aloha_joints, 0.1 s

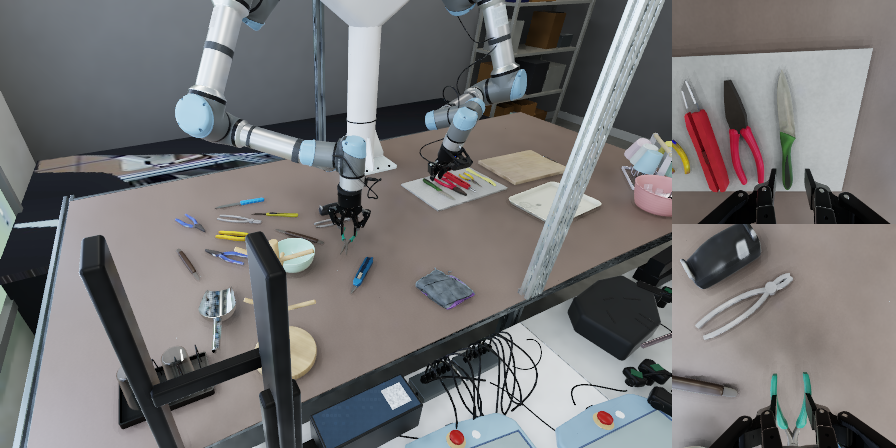R joints 49 -68 89 -80 121 -91, 545 -361 55, 0 0 -100, 63 78 0, 39. L joints -34 -129 -91 -79 -131 -57, 373 145 64, -34 2 -94, -3 -100 -1, 38. Camera 1445 -870 789, -74 38 -56, 45 89 0
[-0.595, -2.246, -1.586, -1.376, -2.278, -1.001, 0.43, 0.859, -1.183, 1.552, -1.400, 2.120, -1.587, 0.44]

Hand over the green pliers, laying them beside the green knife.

[-0.603, -2.255, -1.629, -1.328, -2.277, -0.998, 0.57, 0.867, -1.185, 1.601, -1.450, 2.124, -1.596, 0.00]
